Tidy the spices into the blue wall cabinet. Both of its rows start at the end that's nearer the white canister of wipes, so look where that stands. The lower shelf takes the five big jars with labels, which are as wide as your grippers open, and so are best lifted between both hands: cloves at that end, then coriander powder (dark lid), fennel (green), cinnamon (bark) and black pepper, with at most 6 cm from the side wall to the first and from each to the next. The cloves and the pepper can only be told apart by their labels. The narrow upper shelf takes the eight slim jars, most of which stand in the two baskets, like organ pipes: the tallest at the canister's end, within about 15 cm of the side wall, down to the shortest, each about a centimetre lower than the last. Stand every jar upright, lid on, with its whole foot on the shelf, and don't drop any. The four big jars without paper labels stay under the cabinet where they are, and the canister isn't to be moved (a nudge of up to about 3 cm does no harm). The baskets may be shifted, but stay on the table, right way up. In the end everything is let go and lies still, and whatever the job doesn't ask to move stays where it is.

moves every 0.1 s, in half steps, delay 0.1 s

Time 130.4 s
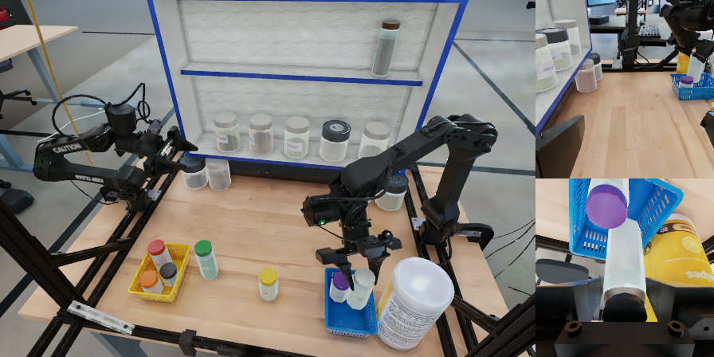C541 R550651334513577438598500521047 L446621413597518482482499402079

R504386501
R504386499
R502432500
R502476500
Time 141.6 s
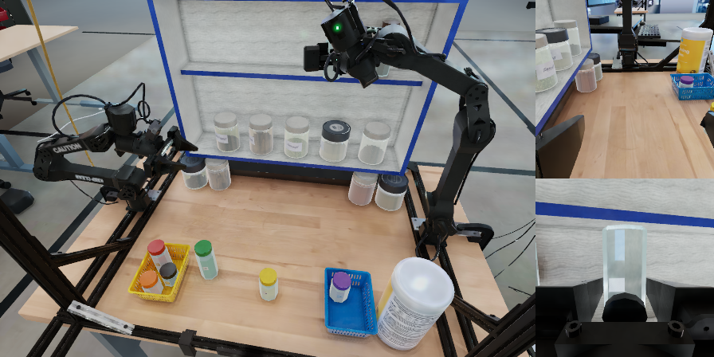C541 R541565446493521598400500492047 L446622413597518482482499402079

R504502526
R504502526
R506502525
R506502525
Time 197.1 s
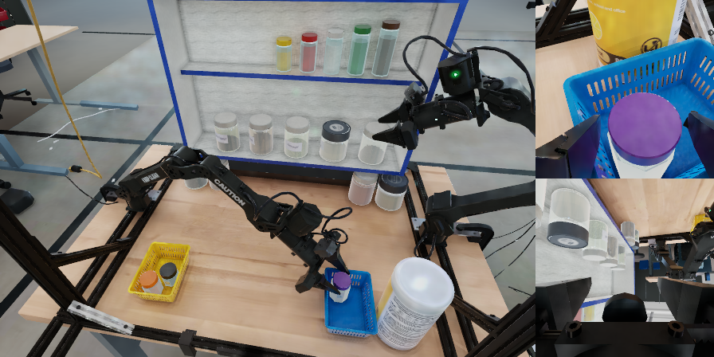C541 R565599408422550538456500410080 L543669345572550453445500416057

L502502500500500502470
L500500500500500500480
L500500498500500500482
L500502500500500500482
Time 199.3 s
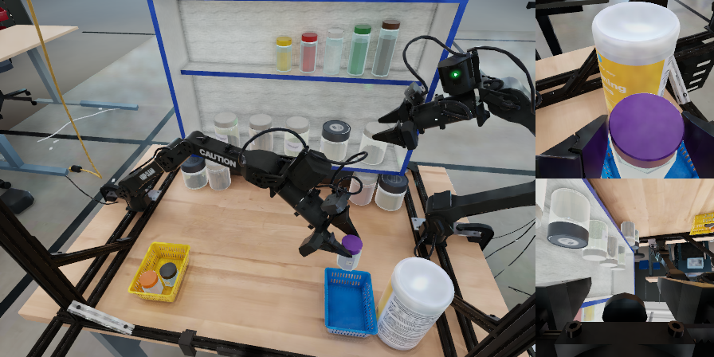C541 R565599408422550538456500410080 L544632344572550453445500416046

L531556568500496500490
L538580597500494500490
L532592614500494500490
L521594618502494500490
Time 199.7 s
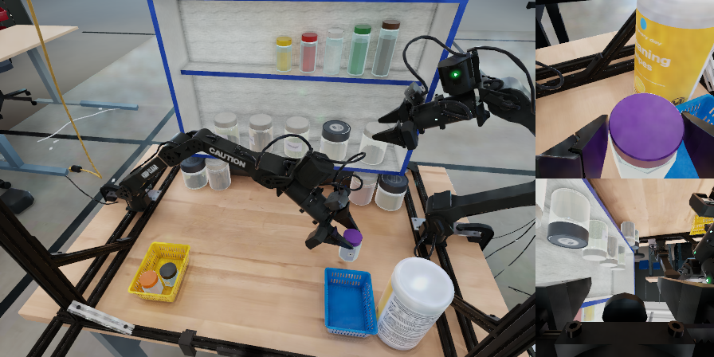C541 R565599408422550538456500410080 L549644359574550455448499414046

L510584614
L500564593500496500490
L497540557
L497514521
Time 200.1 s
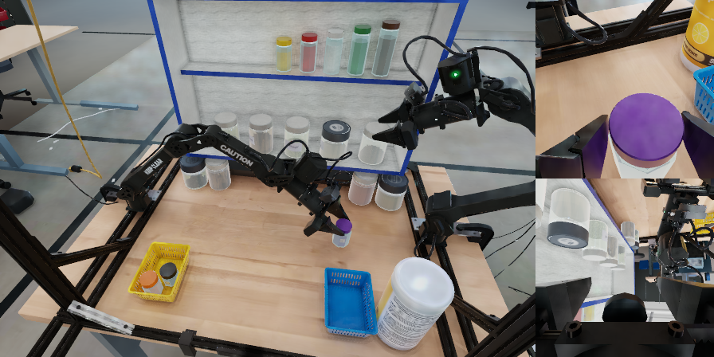C541 R565599408422550538456500410080 L550660380575551458451499413046

hold
hold
hold
hold
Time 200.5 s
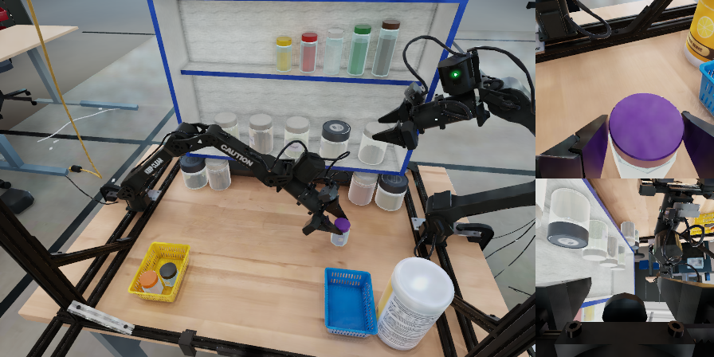C541 R565599408422550538456500410080 L550660381575551457451499413046

hold
L500510500
L502518500
L500526500
L500530500
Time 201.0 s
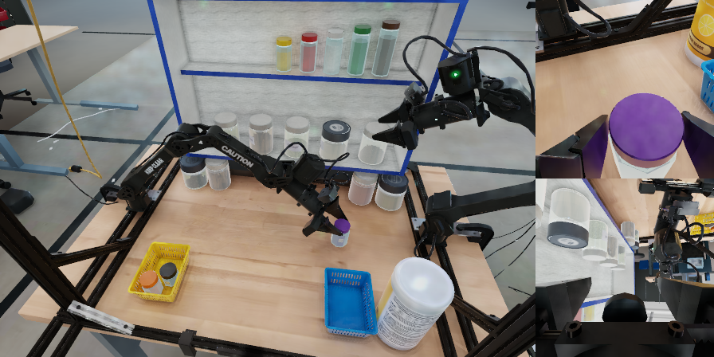C541 R565599408422550538456500410080 L550662381575550457451499413046

L500528500
L500526500
L500522500
L500520500
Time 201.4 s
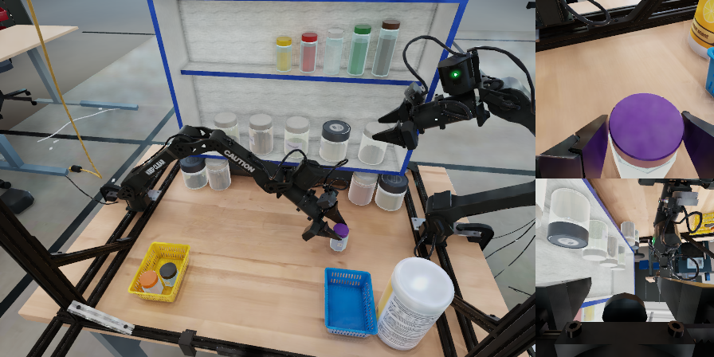C541 R565599408422550538456500410080 L550667381575550457451499413046

L500516500
L500514500
L500510500
L498510500
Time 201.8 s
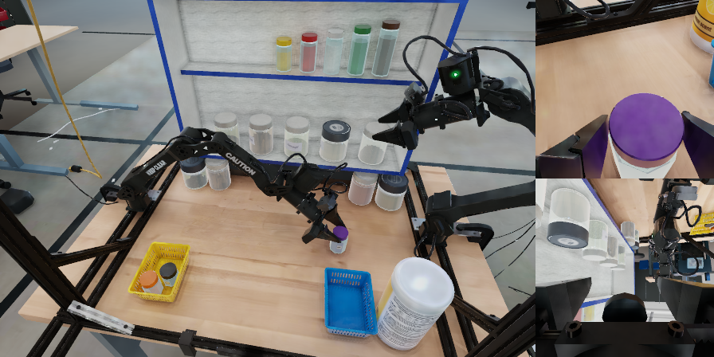C541 R565599408422550538456500410080 L550670381575550457451499413046

L500504502500498500514
L500504500500498500513
L500504502500500500510
L498504500
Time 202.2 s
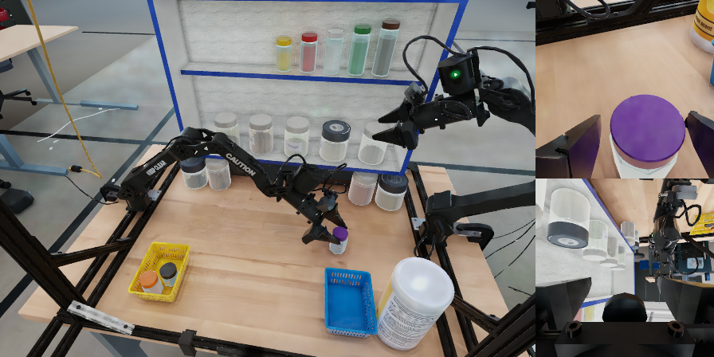C541 R565599408422550538456500410080 L550670381576550457451499413057

hold
L500504500
hold
L500506500494500489500
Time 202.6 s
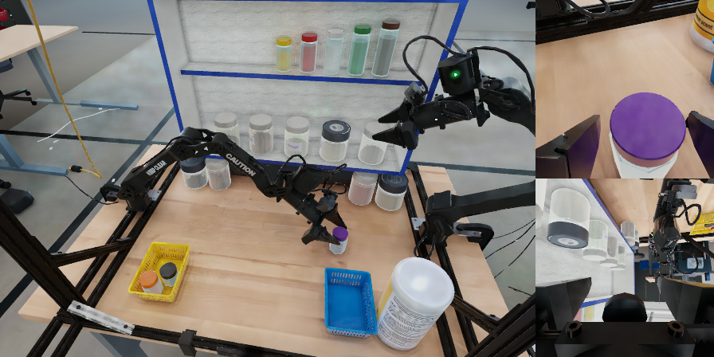C541 R565599408422550538456500410080 L550670381575550457451499413057

L500514498486500478500
L500520500483500472500
L500516500483500470500
L500516498483502472500
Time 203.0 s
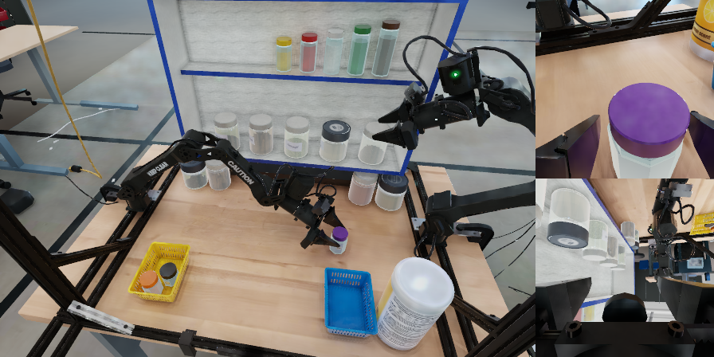C541 R565599408422550538456500410080 L550673381582534454451500413057

L500514498483502472500
L500514500486500478500
L500508502489500480500
L500504500494500489469
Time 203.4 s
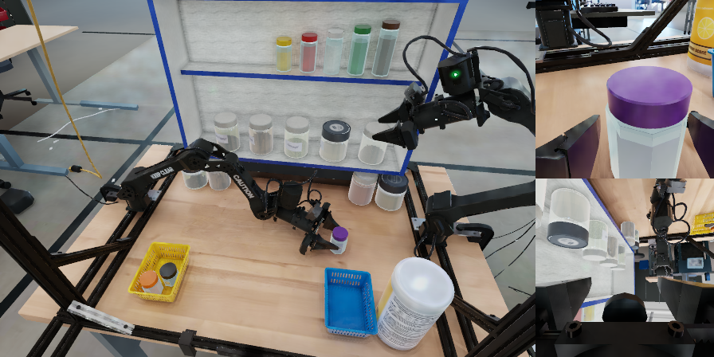C541 R565599408422550538456500410080 L550675381586515452451500413057

L500502500497500496469
L500500502500500500480
L500500500500500500480
L500500500500500500480
L500478500
L498456498
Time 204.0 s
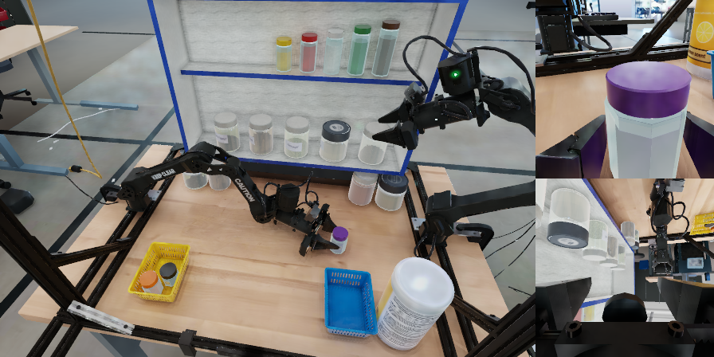C541 R565599408422550538456500410080 L550676381587511451451499413047

L493426505500496500490
L488404512500492498490
L473406537500480500490
L458414557498468500490
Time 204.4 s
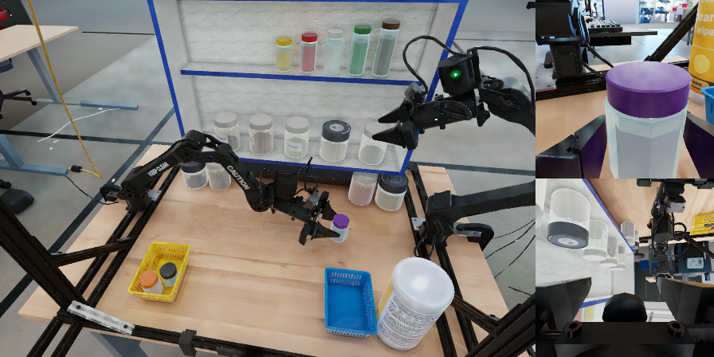C541 R565599408422550538456500410080 L548661383588511455454500411047

L450420567498462500490
L450420567498462500490
L448416569498462500490
L448420567498464500490
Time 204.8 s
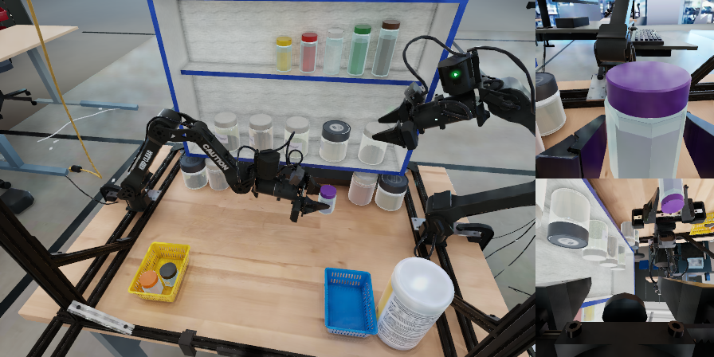C541 R565599408422550538456500410080 L539644396597511478478500402047

L450418569500464500490
L450418567500462498490
L448420569498462500490
L448420569498462500490
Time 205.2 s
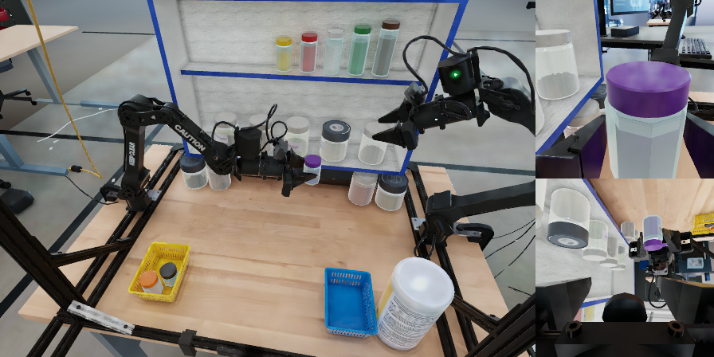C541 R565599408422550538456500410080 L529628409599511504504500400047

L446416567498462500490
L448418567500462500490
L448416569500462498490
L448420569498462500490
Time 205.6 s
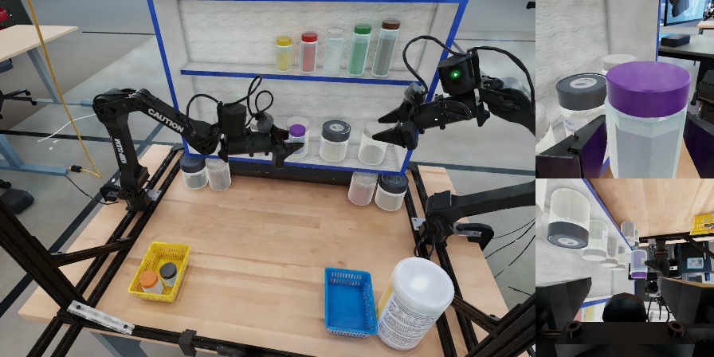C541 R565599408422550538456500410080 L519611422595511529529500404047

L446418567498462500490
L446418567498462500490
L446418567500464498490
L446416567500462498490
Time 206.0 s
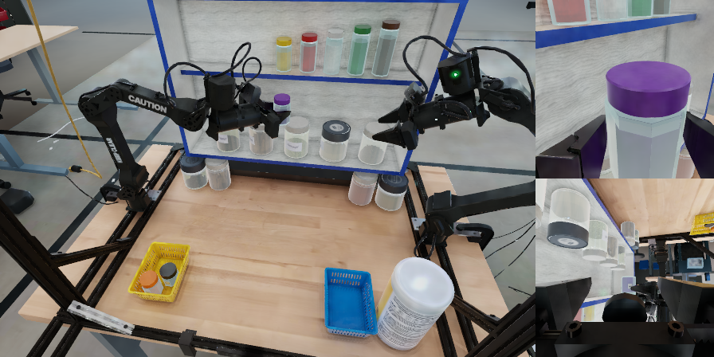C541 R565599408422550538456500410080 L509595435584511553553500415047

L446418567498462500490
L444416568498462500490
L443418566500462500490
L443418566500462498490
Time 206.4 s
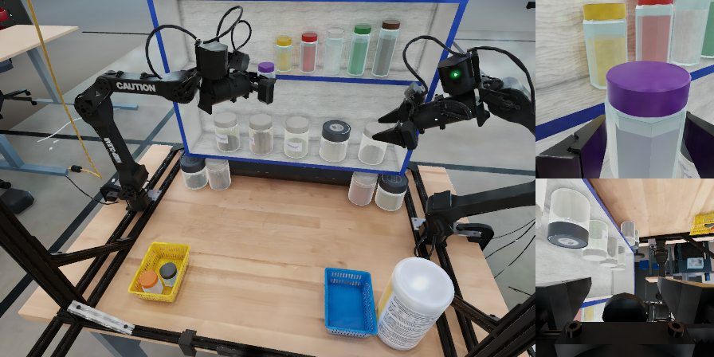C541 R565599408422550538456500410080 L498578448568511573573500432047

L468452539500478498490
L488482514500492498490
hold
hold
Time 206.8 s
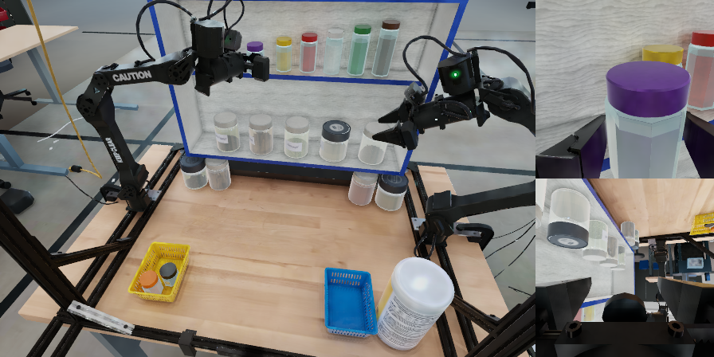C541 R565599408422550538456500410080 L492570455557510581582499443047

hold
hold
L502500510
L505500519
L504502528
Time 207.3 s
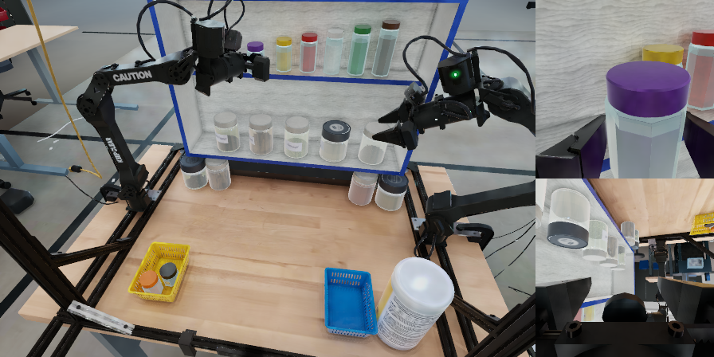C541 R565599408422550538456500410080 L493570456557510582582499443047

L506502525
L506502523
L506500523
L506500525
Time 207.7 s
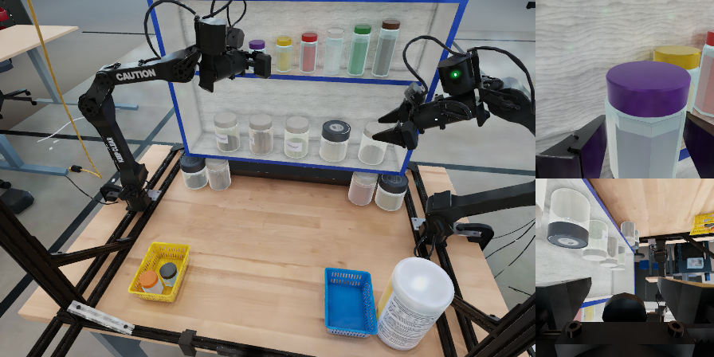C541 R565599408422550538456500410080 L494570462557511581582499443047

L504502526
L504502526
L506502525
L506500523
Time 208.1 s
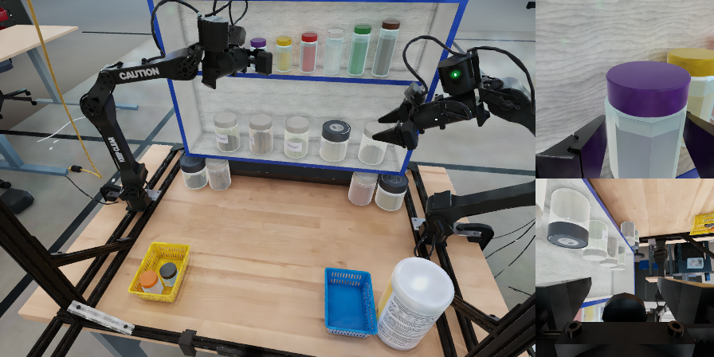C541 R565599408422550538456500410080 L494571467557511581582499443047

L504500526
L504502524
L506506523
L507510517
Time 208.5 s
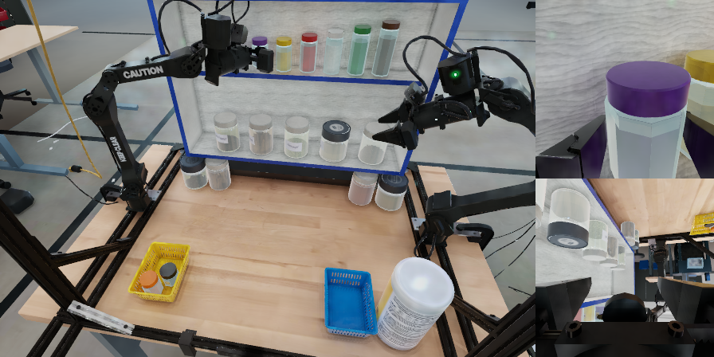C541 R565599408422550538456500410080 L495571472557511582582499443047

L504516512502502502490
L503514506
L500510502
L500506500
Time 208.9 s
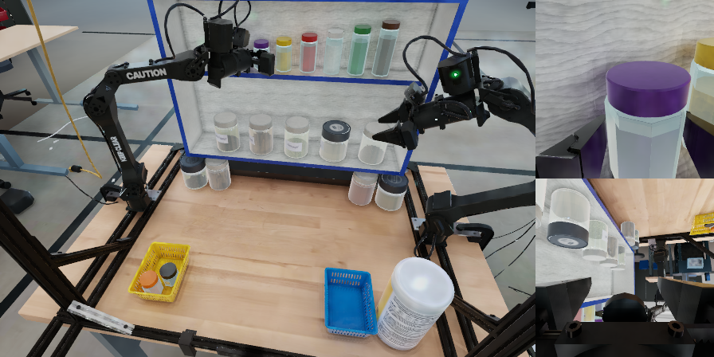C541 R565599408422550538456500410080 L496574474558511581581500442047

L500506500
L500504500500500500514
L500502500500500500511
L500502502500500500509
